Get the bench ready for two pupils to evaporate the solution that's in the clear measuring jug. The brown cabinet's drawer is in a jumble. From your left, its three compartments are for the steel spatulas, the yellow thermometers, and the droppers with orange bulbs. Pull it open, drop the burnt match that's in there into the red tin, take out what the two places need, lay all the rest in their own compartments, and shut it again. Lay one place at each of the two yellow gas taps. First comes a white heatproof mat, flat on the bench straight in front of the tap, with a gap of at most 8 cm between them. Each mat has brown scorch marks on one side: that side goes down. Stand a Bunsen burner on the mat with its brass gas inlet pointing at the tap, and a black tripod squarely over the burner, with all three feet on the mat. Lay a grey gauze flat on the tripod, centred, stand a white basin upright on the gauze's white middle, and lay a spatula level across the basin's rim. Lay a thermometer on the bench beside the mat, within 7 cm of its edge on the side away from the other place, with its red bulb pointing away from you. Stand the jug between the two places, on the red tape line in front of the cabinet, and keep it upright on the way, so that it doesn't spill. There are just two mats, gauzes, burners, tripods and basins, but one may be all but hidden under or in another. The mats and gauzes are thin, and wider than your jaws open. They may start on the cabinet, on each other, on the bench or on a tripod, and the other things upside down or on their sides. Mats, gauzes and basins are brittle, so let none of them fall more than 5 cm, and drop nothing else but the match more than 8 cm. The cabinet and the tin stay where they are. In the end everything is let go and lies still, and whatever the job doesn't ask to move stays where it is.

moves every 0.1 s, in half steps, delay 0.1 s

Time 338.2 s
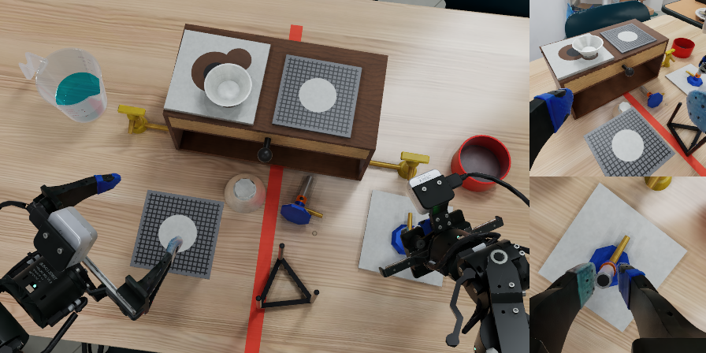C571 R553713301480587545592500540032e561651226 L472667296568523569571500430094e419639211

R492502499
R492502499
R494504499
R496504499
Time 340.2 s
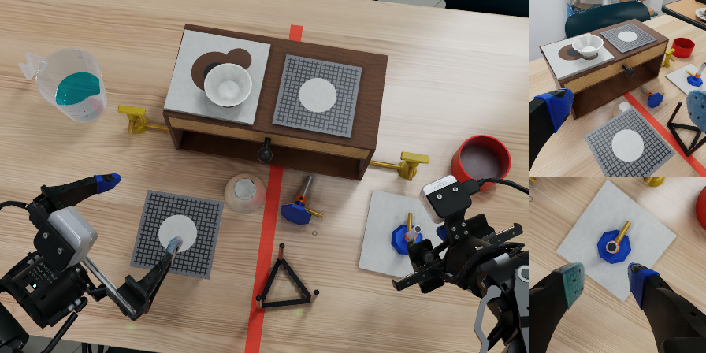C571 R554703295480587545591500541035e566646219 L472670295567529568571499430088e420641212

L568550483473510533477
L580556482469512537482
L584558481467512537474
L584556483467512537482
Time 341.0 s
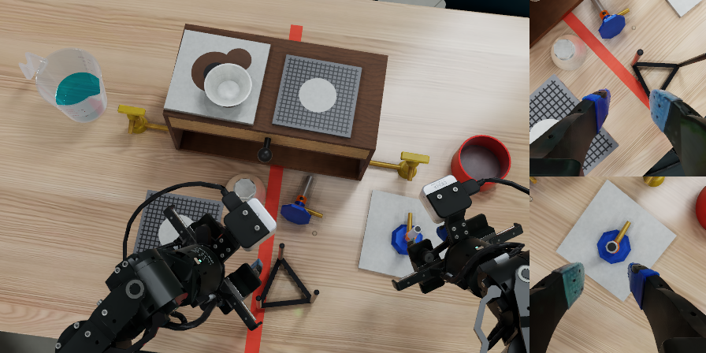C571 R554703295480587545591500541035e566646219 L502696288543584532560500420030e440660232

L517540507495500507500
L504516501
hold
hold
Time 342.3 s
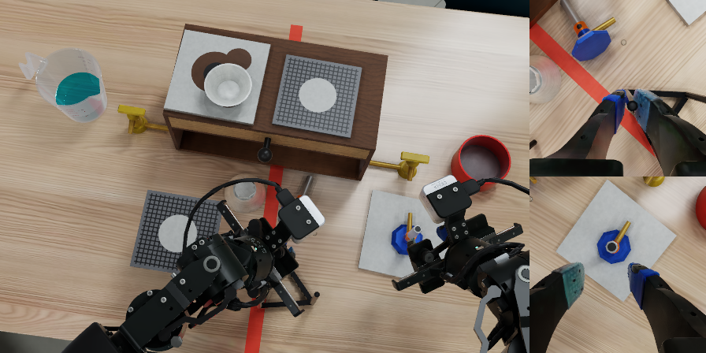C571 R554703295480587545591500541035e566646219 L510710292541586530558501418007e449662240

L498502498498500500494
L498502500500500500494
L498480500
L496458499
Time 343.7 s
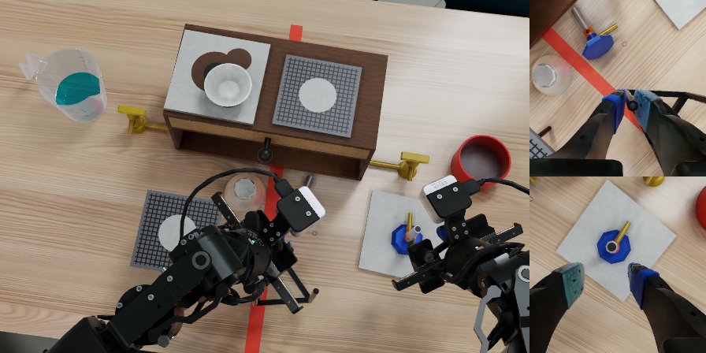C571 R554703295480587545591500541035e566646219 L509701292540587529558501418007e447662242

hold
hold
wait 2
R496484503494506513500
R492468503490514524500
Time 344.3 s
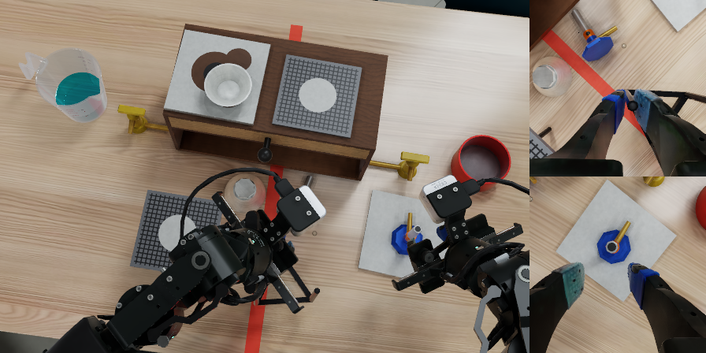C571 R553703294477588542592505539035e566646219 L509701292541587530558501418007e447662242

R494450511487522532500
R490444512484526539500
R488442516484528539500 Le492498513
R486446514484528539500 Le490498516
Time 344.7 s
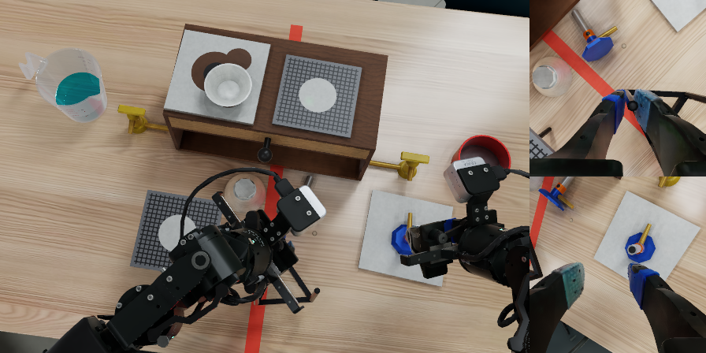C571 R550692296461584538592534520035e567646222 L510701292541586529558500419007e447662242

R474452514484526541500 L499500504
R464460516482526541500
R444472517482528541496
R434478518482528543500
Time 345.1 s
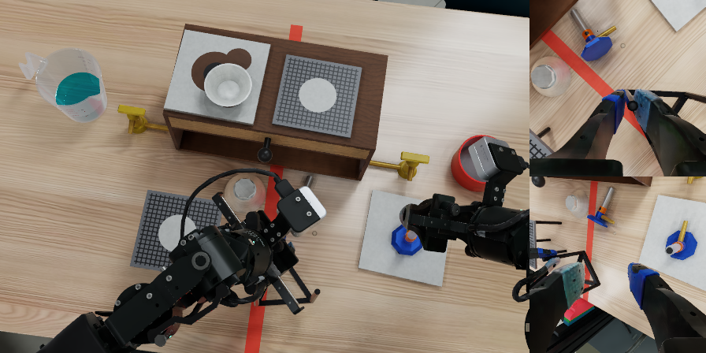C571 R544684299445575537580560495034e564648226 L509701292541586529558501418007e446662243

R418486519482526543500
R411490524482526543500
R402492523482524543500e426544516 Le492498511
R400494521482524543500e413544511 Le492498513
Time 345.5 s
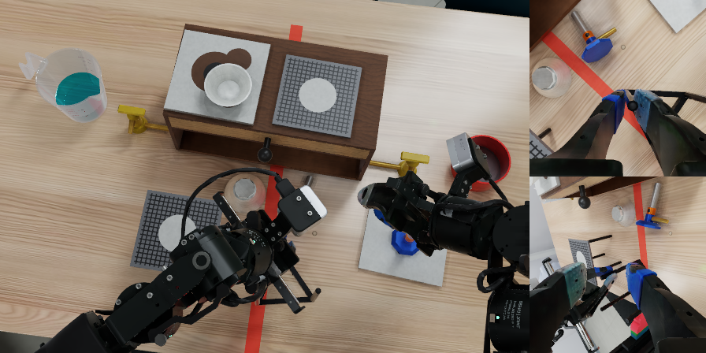C571 R526683302432562539554579471032e556654228 L510700292541586529558500419007e446662244

R420494518487522536500
R445498513492516526500
R473498506496508513500 L501484504512508498494
R490498504e474508504 L500468510524518498494
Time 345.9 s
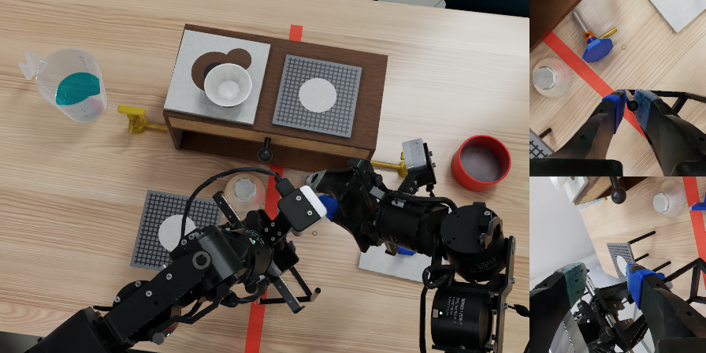C571 R514682305425551543535585461032e545659229 L510700293542585531557502418007e443661245

Re479506505 L500448514538526496494
R494496503 L502438516543530493494
R496498501 L504436516545532493494
L504438514546532495494
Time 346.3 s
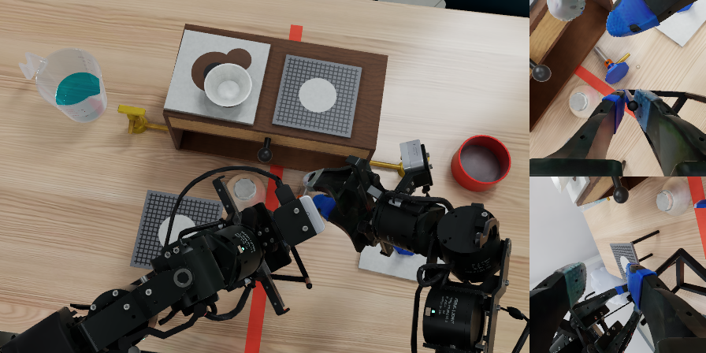C571 R514682305426551544534585460032e542660230 L510689296552573545540526412007e436659246

L502436516546530495494
L502436516545530493494
L502442516546532495494
L502446514544532495494
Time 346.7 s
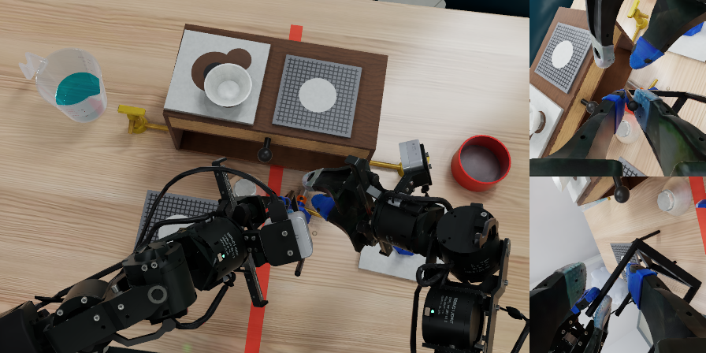C571 R514681305425550544534585460032e542660230 L510677300566553553522553418007e427655249

L502456514544530495494
L500466514546530495494
L500480516546530495494
L501484520545530493494
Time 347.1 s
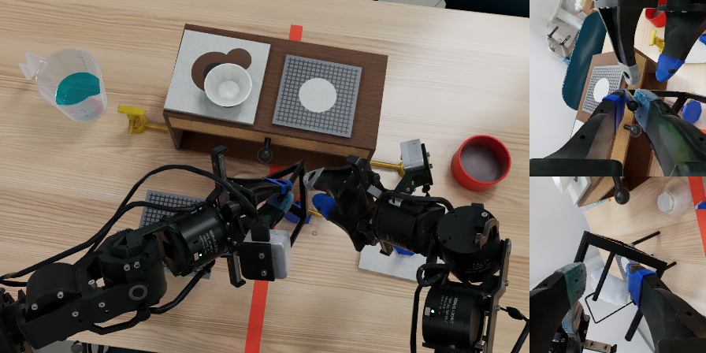C571 R514681305426550544534585460032e542660230 L511668302580532551508578438007e421650252

L497498519542528498494
L493504521544526497494
L495504521546528495494
L495506521544528497494
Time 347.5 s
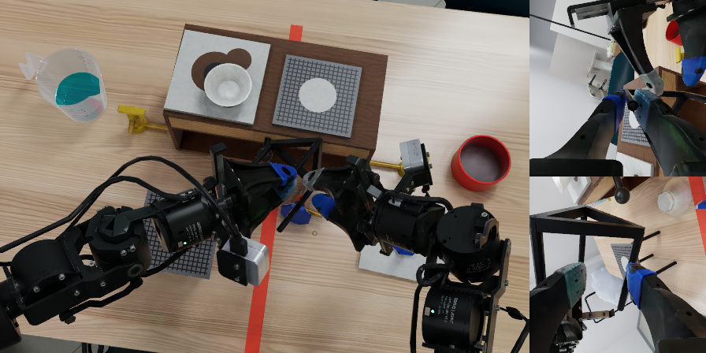C571 R514681305426550544534585460032e542660230 L512667305591513539501594465007e420648256

L495504523544526497494
L499500520544528495494
L499502518536522496494
L497504517526514498494e521508515
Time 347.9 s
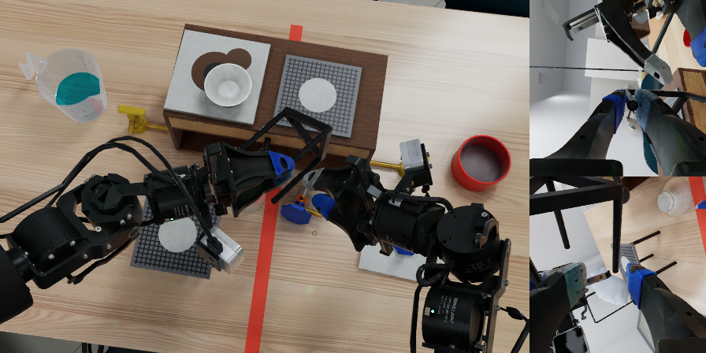C571 R514681305426550544534585460032e542660230 L511668308597502522500600494007e423648261

L497502509514506498494e513506504
L497498509
L499496504
L499496504
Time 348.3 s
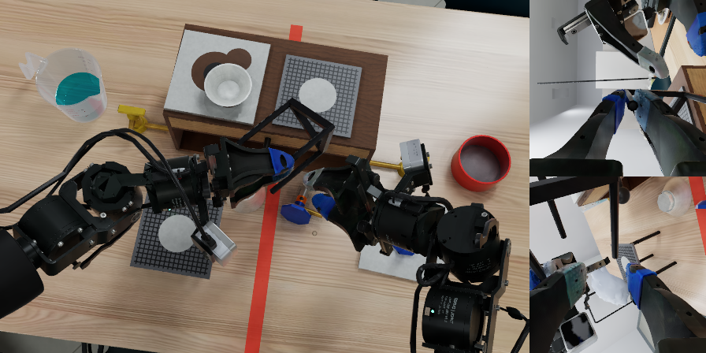C571 R514681305426550544534585460032e542660230 L511669308598501518499600499007e425648262

L499496504
L498496502
hold
hold
hold
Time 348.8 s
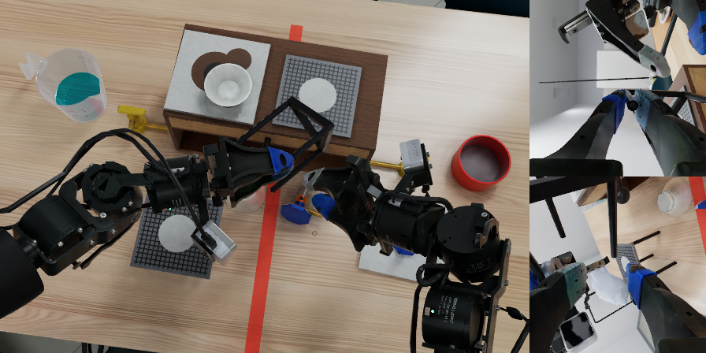C571 R514681305426550544534585460032e541660230 L511668309598500519500600500007e425648262

hold
R479516507502500500500
R455532513506502501500
R450534516
R458528517
R479516511498500500468
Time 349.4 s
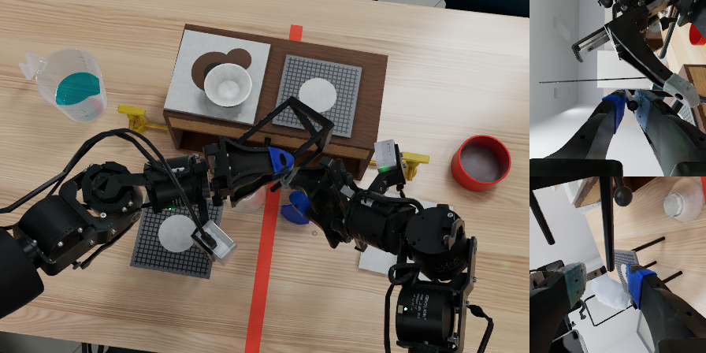C571 R506687308426549546533586462032e537661231 L511668309598500519500600500007e425648262

R491502505500498500468
R500500502500500500484
R500500502500500500494
R502500500500500500494
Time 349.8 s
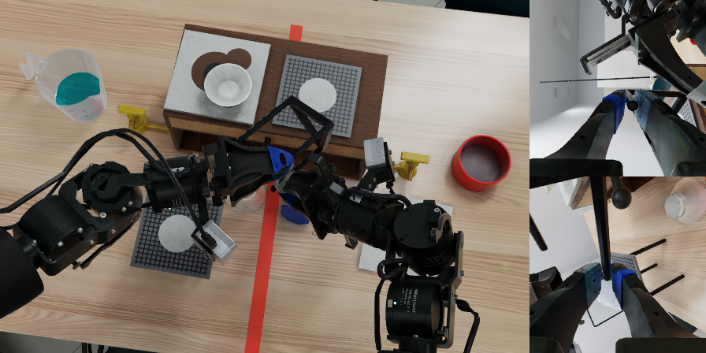C571 R505688309425549545533586462007e536661232 L511668309598500519500600500007e425648262

R500500500500500500494
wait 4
L500500500500500500522
L500500500500500500522
L500500500500500500515
hold
hold
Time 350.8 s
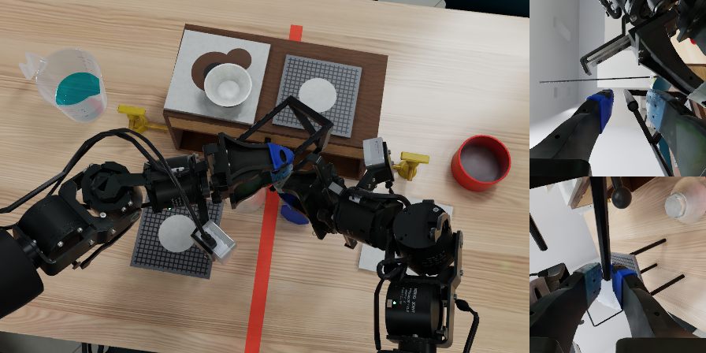C571 R505688309425549545533586462007e536661232 L511668309598500519500600500027e424648262

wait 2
L467500495
L433500488
L423504488
L435502484
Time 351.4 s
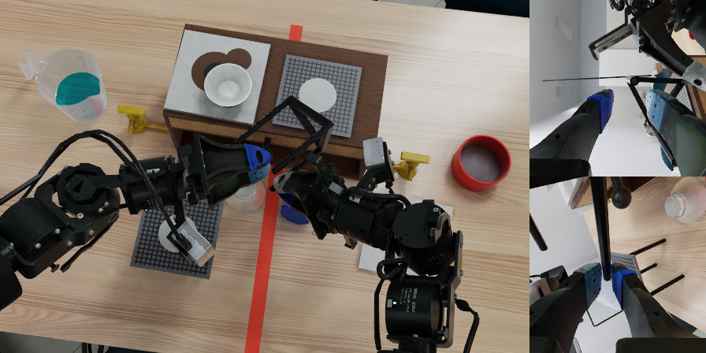C571 R505688309425549545533586462007e536661232 L501668308598500520500600501027e420645260

L466498489
L489500496
hold
hold
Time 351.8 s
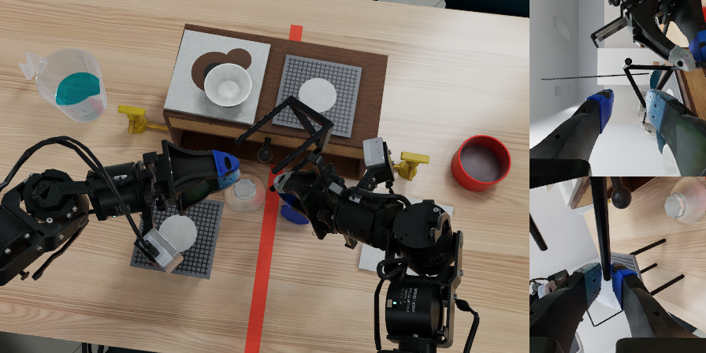C571 R505688309425549545533586462008e536661230 L496668307598500519500600501027e416643258

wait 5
R522504497508502485493
R543506493516506471493
R561508489524510460493
R567506486527510453493
R573506485527510451493
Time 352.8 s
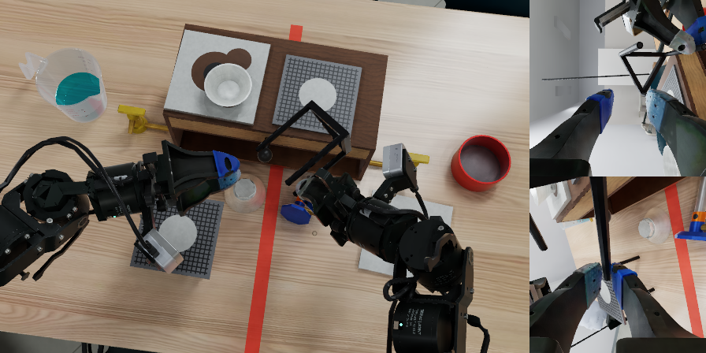C571 R516690307444560557554579471008e539660224 L496668307598500519500600501027e416643258

R573504489529510453493
R573506487527512453493
R573506485527512451493
R573506485527510451493
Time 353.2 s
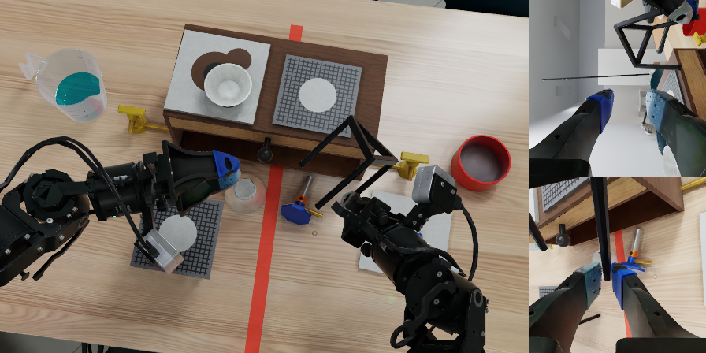C571 R532692305472562573577560479008e541658213 L496668307598500519500600501027e416643258

R573506485527510453493
R573508485527512453493
R572510483525512454493
R572512481523512454493
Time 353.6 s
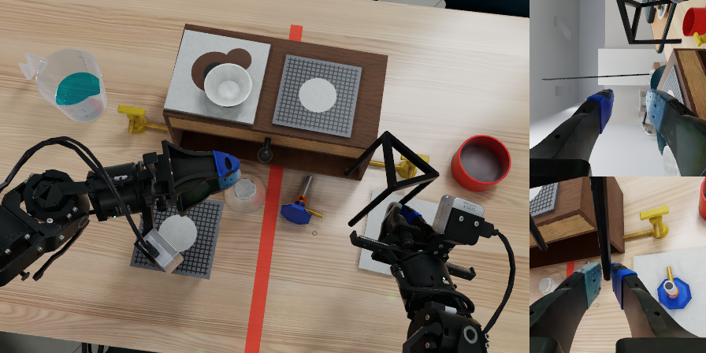C571 R547693303499550587592533482008e541655206 L496668307598500519500600501027e416643258

R572512483525512452493
R570514483523512454493
R568518481522510456493
R543526487512508476493
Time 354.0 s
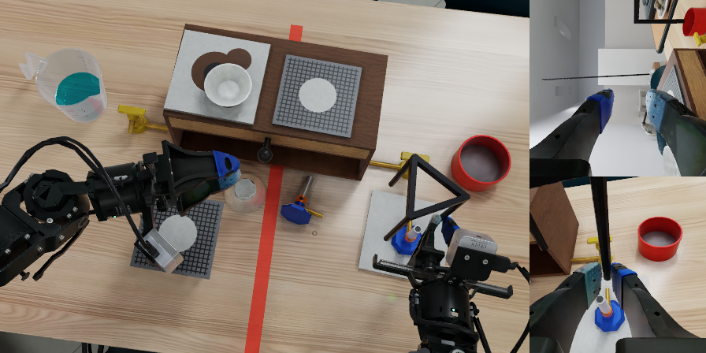C571 R561695299519529594598504478008e540654204 L496668307598500519500600501027e416643258

R517536495501504494493
R505518503
R498504502
R494498503
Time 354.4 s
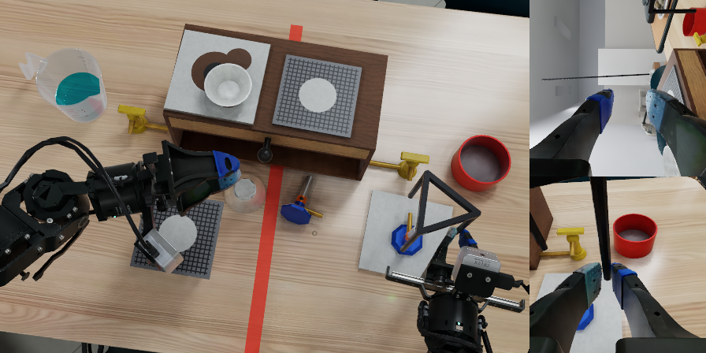C571 R565700298523529593597500475008e541655206 L496668307598500519500600501027e416643258

R494498503
R496498503
R496498503
R496498503
R496498503
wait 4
R499526504500498498493
R497552509500496498493
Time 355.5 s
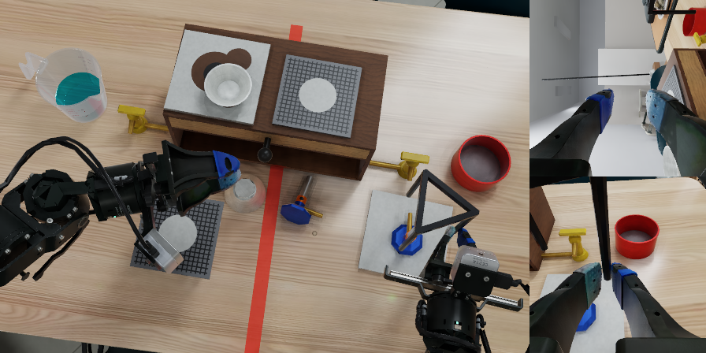C571 R564700299523526594597500477008e541656208 L496668307598500519500600501027e416643258

R498578502
R501586496
R501572494
R501556494
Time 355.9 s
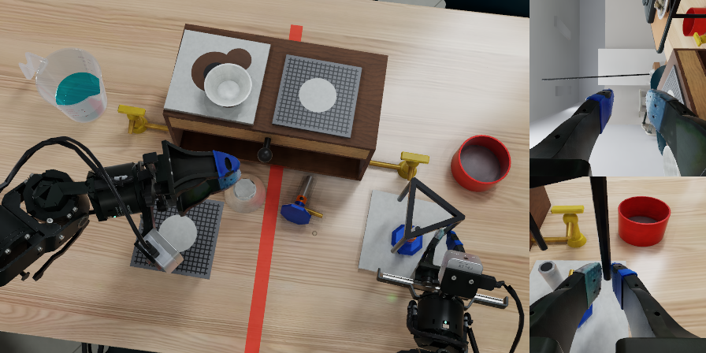C571 R564714300522528594597500478008e541659216 L496668307598500519500600501027e416643258

R501536496
R502526498
R499516496498500500521
R500508498498500500521
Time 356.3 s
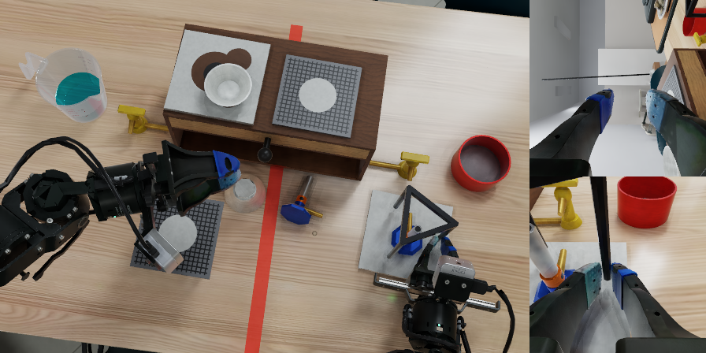C571 R564719300522528594597500477012e541660222 L496668307598500519500600501027e416643258

R500504498498500500515
R499504496
R499506494
R499506496
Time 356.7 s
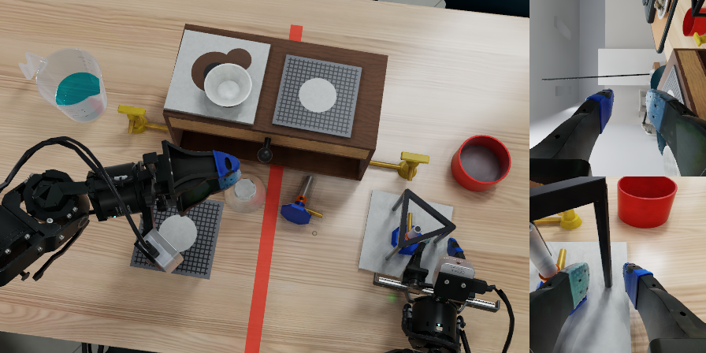C571 R564718300522527594597500478027e540660221 L496668307598500519500600501027e416643258

R500506498
R493496471
R489488443
R490486435
R497486444
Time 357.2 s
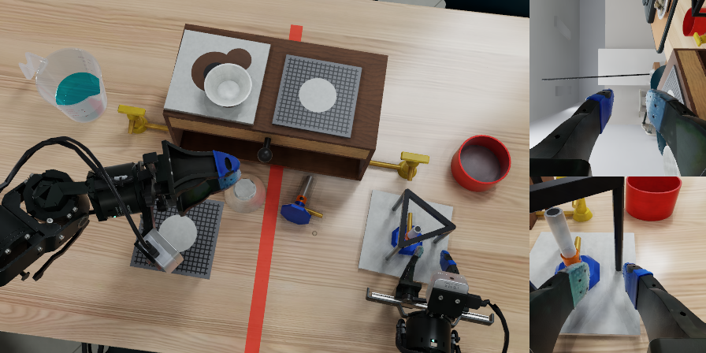C571 R560718291519529594598501480027e540659215 L496668307598500519500600501027e416643258

R506486471
R509492493
R512496498
R510498498
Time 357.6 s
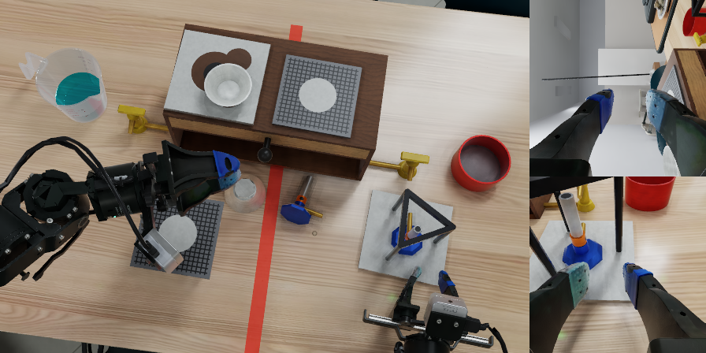C571 R559716288519528594598501480027e539657209 L496668307598500519500600501027e416643258

R510498498
R510498498
R508498499
R504498501
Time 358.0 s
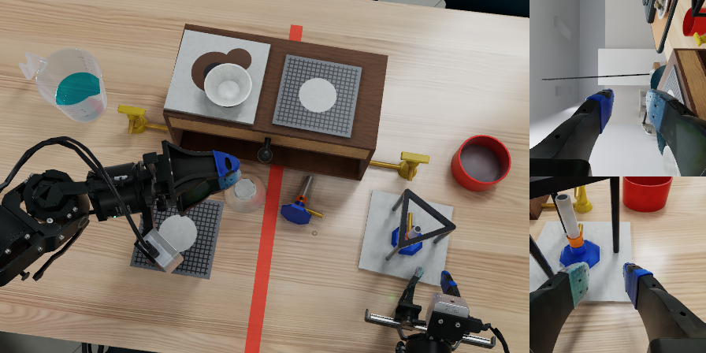C571 R560716288520528594598501479027e539657209 L496668307598500519500600501027e416643258

hold
hold
R482476487506490489500 L487496494489490494500
R460450474515478477500 L474490490480480487500
R437432461517468467500 L461488482471472482500
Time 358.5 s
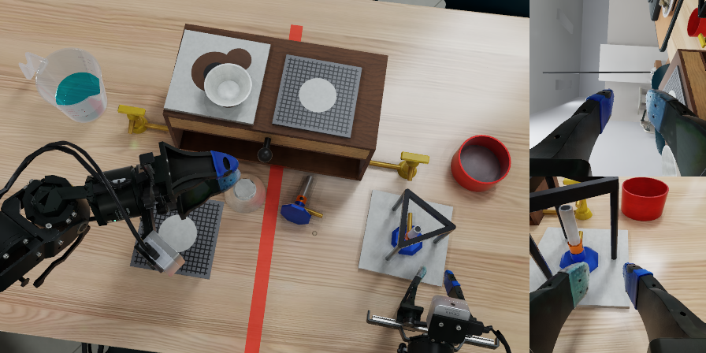C571 R558710286517521596598493484027e540655205 L494667305596496526506600493027e414642255

R425424459519464463500 L455482481466466479500
R424430465522462462500 L454484475466466479500
R425440471522462460500 L454482475466466479500e473472443
R426462481522462460500 L454482475464466477500e477470445
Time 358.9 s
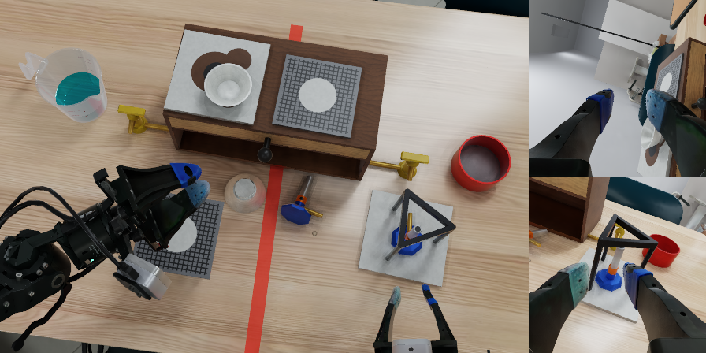C571 R545696279496505600593464506027e542650197 L484663302585491552526593473027e408636245

R427476489522462462500 L454482477464464477500
R431492497520464460500 L454482477466466479500
R433498500520464460500 L456482476466466477500
R434502502521464462500 L454484477464466477500e487460466
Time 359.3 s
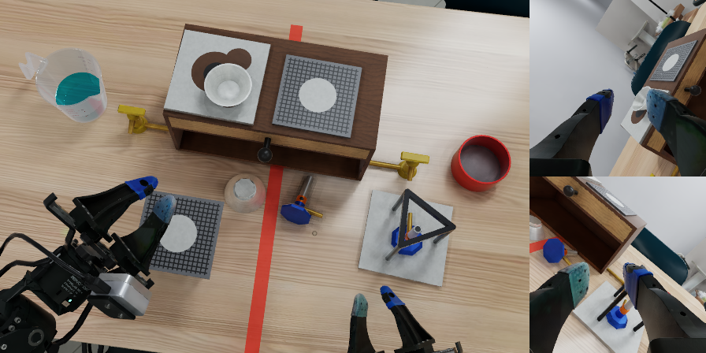C571 R531692278470494595575437520027e545650199 L474659298566494575551577462027e403628237

R434502502522464460500 L454484477464468477500e493464444
R432502504522462460500 L449488484462468478500
R434504504520462460500e495514521 L446494490460470476500
R437508512520464460500e490518526 L443500499458476478500
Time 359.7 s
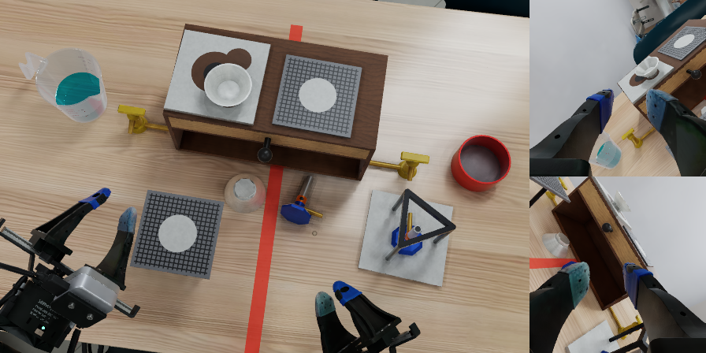C571 R516693278441494581545415526027e546653204 L462658295545508589573554458027e402620228

R443508523522468462500 L438504506458480478500
R443514537524466462500 L437510512456486478500e539490373
R439520540522464462500 L420518520454482477500e549512375
R441524548522466462500 L417514527458482478500
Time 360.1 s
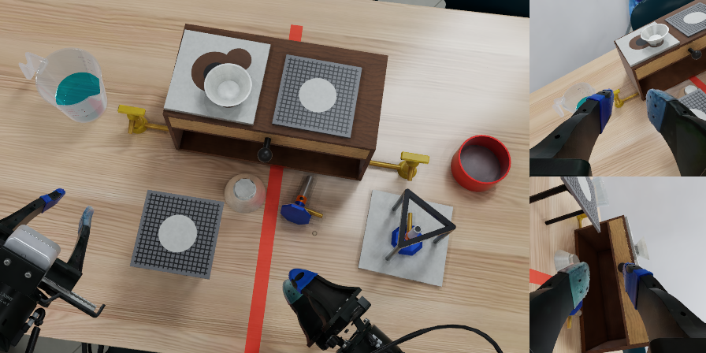C571 R505696284423502564513402518027e546656213 L449661297537532587586524455027e404613217

R439528550522464460500 L421518528457486480500
R440522546514476474500 L435516522466490487500e504514497
R441512539508488489500 L448514516474492492500e504522499
R460510514501492496500 L469506511487494494500
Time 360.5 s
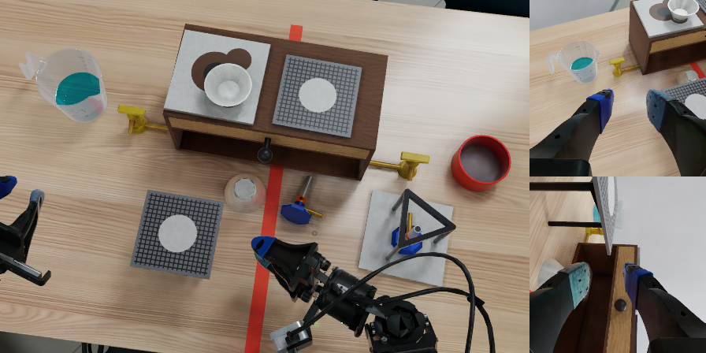C571 R494700294415511551490401506027e544659225 L437664301536550579591500458027e407615212

R484506500 L487500506
R498504498
R498502498
R498502498
